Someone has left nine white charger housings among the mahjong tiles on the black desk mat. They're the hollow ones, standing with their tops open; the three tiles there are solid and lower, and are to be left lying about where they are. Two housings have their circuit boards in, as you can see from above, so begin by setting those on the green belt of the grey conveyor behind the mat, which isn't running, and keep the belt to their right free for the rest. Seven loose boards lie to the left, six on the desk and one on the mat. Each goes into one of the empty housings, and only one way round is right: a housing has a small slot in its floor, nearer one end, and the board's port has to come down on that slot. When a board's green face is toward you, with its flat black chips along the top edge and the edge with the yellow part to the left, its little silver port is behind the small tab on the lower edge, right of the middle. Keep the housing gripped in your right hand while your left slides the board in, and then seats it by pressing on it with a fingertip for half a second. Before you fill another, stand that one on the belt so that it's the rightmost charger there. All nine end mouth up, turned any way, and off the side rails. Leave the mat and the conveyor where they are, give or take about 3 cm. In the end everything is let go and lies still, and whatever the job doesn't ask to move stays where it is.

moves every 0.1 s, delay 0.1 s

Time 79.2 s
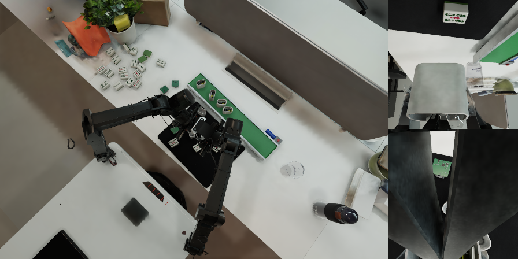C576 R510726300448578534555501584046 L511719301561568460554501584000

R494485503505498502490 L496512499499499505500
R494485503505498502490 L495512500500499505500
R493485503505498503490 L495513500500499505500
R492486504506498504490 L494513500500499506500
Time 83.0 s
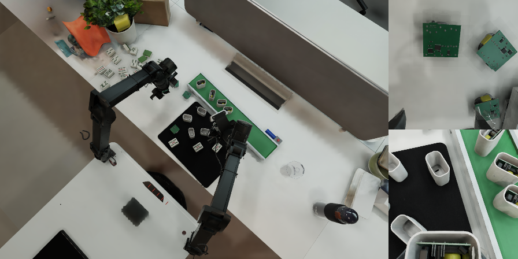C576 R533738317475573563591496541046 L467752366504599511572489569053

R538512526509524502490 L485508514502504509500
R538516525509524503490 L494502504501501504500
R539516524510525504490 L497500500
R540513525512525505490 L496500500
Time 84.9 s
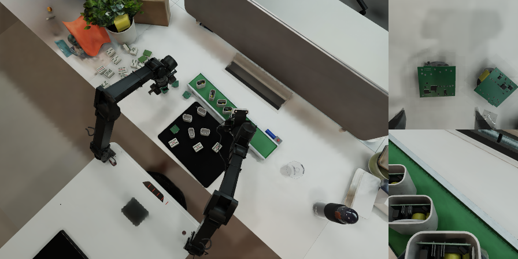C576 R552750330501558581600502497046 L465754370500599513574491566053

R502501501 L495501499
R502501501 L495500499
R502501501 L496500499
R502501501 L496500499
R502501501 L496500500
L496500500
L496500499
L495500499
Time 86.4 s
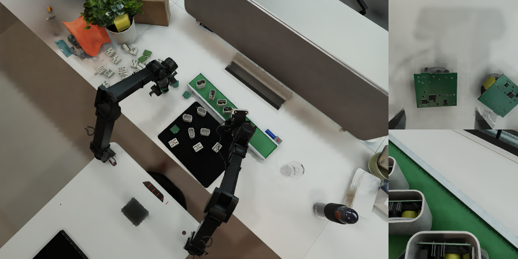C576 R553754331502558581600501497046 L465760370500599513575491566053

R498501499499499500526 L497520502
R498501499499499501516 L496512501500500502473
R498501499 L495505499499500502473
R497492494 L495501499499500502485
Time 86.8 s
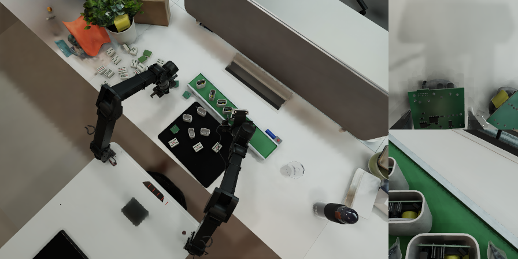C576 R553753331502558581600501497070 L465765370500599513575491566038

R495483490498498501500 L495501499499500502489
R492467486497498501500 L495490497499499502489
R490457484497498500500 L495480495498499502489
R475468479492497501490 L497467493498493493490
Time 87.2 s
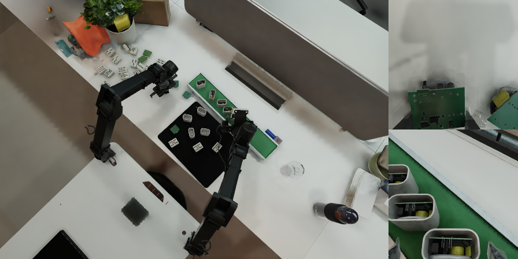C576 R551743327501560580600502497070 L465763370498599512575493566038

R460483475487496501490 L500458490499488484490
R441507474482494502484 L500460487498482477490
R433522473479493502488 L500469485496480474490
R432529472478493501487 L500473483494480471490
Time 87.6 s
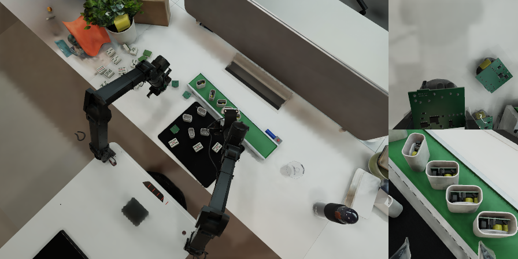C576 R532740320495573569600502505050 L464749365522597511557478579038

R434528472479492499492 L501471483493481470490
R438524473480492497500 L502468483492482468490
R442522474481493496500 L503468481491484468490
R457517479485495496500 L503473485492488474490
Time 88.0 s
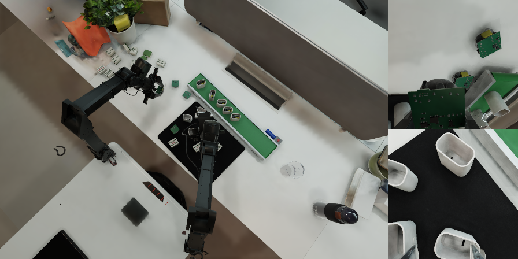C576 R507748312491587549599501516042 L463738357554583511526471592038

R470515483488496497500 L503477489494492479490
R487510489493498498500 L501488494497495489490
R496505494497499500500 L499496498499498497490
R499502496
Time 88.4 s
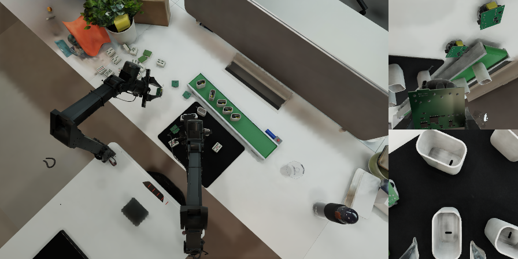C576 R498751309491590542598500521042 L463733355566574512514472595038

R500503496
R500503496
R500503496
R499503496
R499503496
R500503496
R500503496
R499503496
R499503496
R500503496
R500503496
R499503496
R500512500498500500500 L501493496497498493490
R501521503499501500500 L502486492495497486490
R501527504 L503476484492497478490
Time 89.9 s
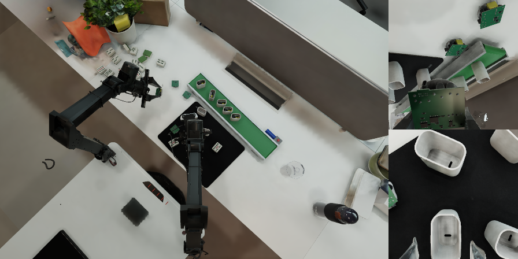C576 R498754310491590543598500520042 L463731353571570512509474596038

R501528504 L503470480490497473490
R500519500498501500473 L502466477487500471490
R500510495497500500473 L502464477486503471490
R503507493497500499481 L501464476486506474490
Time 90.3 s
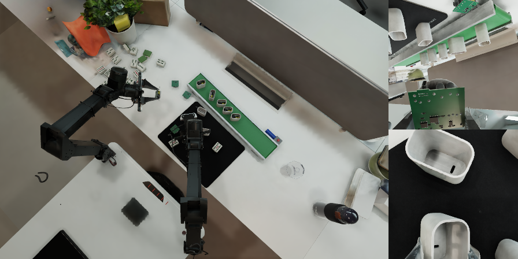C576 R497760312490590543598501520035 L462720346590544507499487599038

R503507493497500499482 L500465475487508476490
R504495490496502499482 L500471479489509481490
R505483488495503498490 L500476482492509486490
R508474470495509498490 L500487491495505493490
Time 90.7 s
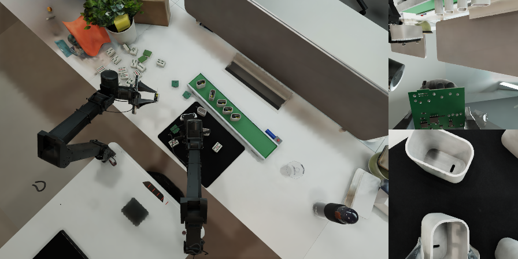C576 R498758311492591541598500519033 L462709339598520494506500600038

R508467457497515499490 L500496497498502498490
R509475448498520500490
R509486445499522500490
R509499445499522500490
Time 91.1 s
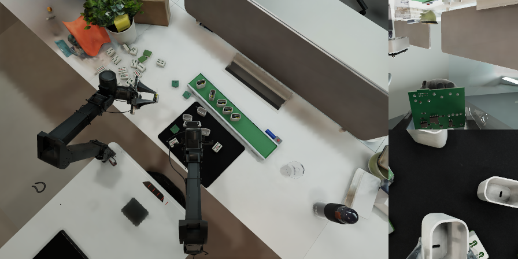C576 R501747294501591541600500497033 L462708338598519493507502600038

R508506447500522501490
R507514453501519501490
R507519459501517500490
R505521475500512500490
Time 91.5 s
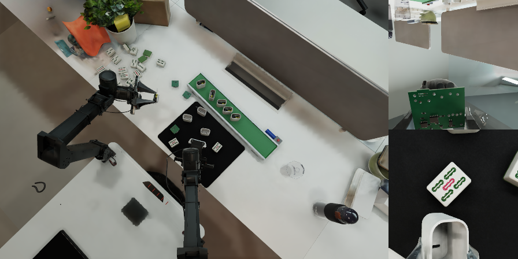C576 R504751276511590541596500473033 L462709338598519493507502600038

R503522487500507500490
R501522495
R499524497499500500490
R499516496
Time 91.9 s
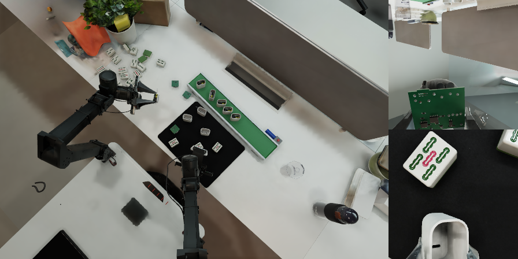C576 R504759274513590542595501468033 L462709338598519492507502600038

R500509494497499500490
R500506493497499500519
R500506493497499500519
R500506493497500500513
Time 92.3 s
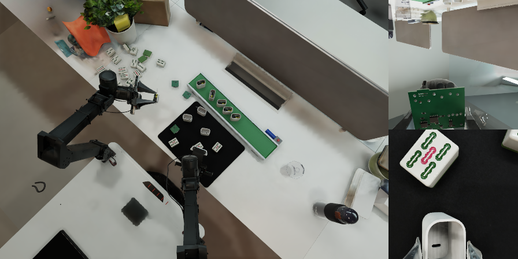C576 R504760273512590542595502468050 L462709338598519492507502600038

R500505495
R499493491496498500500
R497482488495497501500
R498475487491485502500
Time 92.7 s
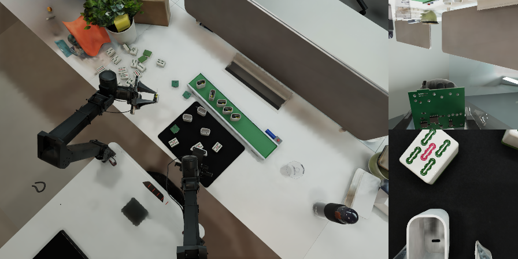C576 R503756273511591541595502469051 L462709338598519492507502600038

R500477487487472503500
R502488487484461505506
R501498487483454507506
R499504487488451511506
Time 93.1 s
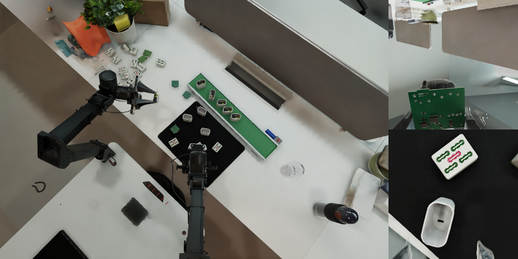C576 R505748272491595529599506509056 L462709338598519492507502600038

R498502487494451516500
R497499489502453519500
R496498490508455522500
R496496491515459523500
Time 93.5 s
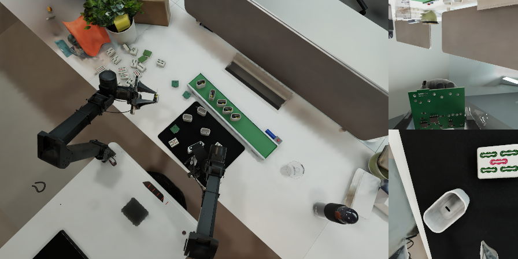C576 R507748271459590516576524561059 L462709338598519492507502600038

R496495492521463525500
R496494493529468524500
R496493495534473524500
R495502497527482518500
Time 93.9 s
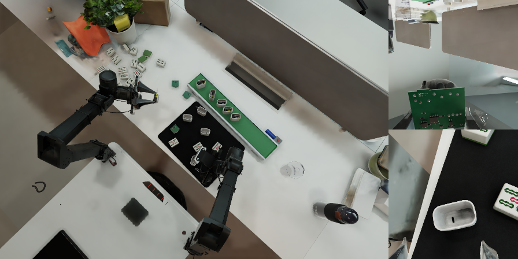C576 R509747271430568521539511591059 L462709338598519492507502600038

R495512499519490511500
R495510497508496506500
R496503495501499504500
R495498495498500504500
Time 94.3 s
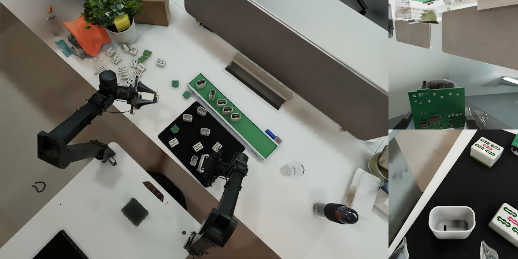C576 R509752271424560525531498595059 L462708338598519492507502600038

R495498495497500504500
R495498495497500504500
R495498494497500504500
R495498494497500504500
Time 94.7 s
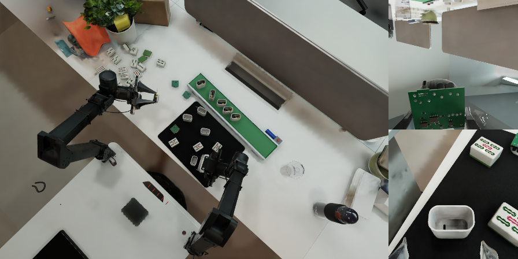C576 R510752271424560525530498595059 L462708338598519492507502600038

R495498494497500504500
R495498495497500504500
R495498495497500504500
R495498494498500504500
R495498494497500504500
R494498494497500504500
R494497494497500504500
